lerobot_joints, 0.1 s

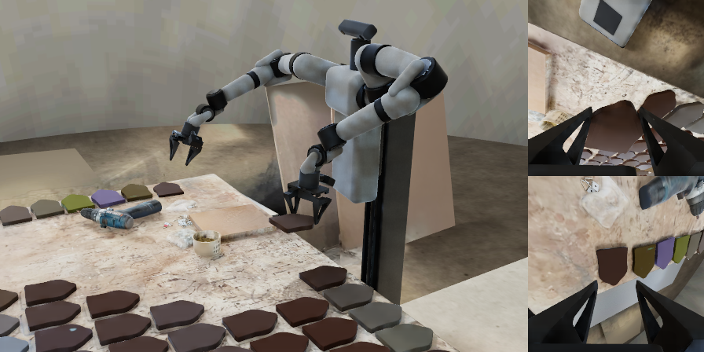R joints -19 84 -25 -115 -8 11 -46, 479 -367 121, 41 7 -91, 91 3 41, 58. L joints -67 88 -94 -134 -43 -9 -53, 253 221 114, 9 2 -100, -52 85 -3, 74. Camera 914 1700 824, -32 -88 -34, -94 34 0
{"right_j1.pos": -19.3, "right_j2.pos": 83.8, "right_j3.pos": -25.4, "right_j4.pos": -114.6, "right_j5.pos": -8.2, "right_j6.pos": 11.0, "right_j7.pos": -45.9, "right_grip.pos": 64, "left_j1.pos": -67.2, "left_j2.pos": 88.2, "left_j3.pos": -93.5, "left_j4.pos": -134.0, "left_j5.pos": -43.2, "left_j6.pos": -9.1, "left_j7.pos": -53.2, "left_grip.pos": 82}

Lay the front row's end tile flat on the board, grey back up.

{"right_j1.pos": -22.9, "right_j2.pos": 83.0, "right_j3.pos": -25.5, "right_j4.pos": -118.7, "right_j5.pos": -4.5, "right_j6.pos": 17.9, "right_j7.pos": -51.7, "right_grip.pos": 67, "left_j1.pos": -69.2, "left_j2.pos": 88.3, "left_j3.pos": -95.8, "left_j4.pos": -138.8, "left_j5.pos": -51.8, "left_j6.pos": -5.2, "left_j7.pos": -50.9, "left_grip.pos": 37}
